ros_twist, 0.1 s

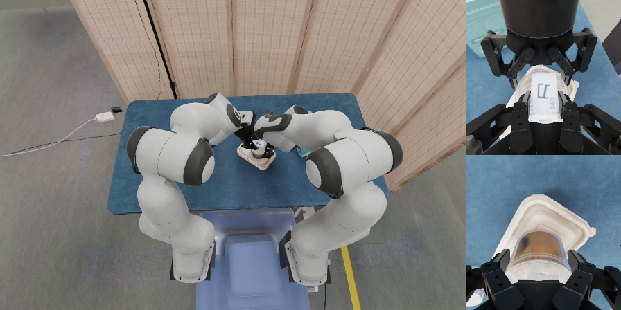R 433 -69 115, 4 35 -93, -99 10 0, 76. L 436 -27 163, -12 -57 -81, -98 17 3, 35. Camera -187 41 1179, 48 3 -88, 2 -100 -2

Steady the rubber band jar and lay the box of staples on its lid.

right_twist: {linear: {x: 0.000, y: 0.000, z: 0.000}, angular: {x: 0.00, y: 0.04, z: -0.02}}
right_gripper: {position: 0.036}
left_twist: {linear: {x: 0.004, y: -0.001, z: -0.003}, angular: {x: -0.03, y: 0.01, z: -0.01}}
left_gripper: {position: 0.000}
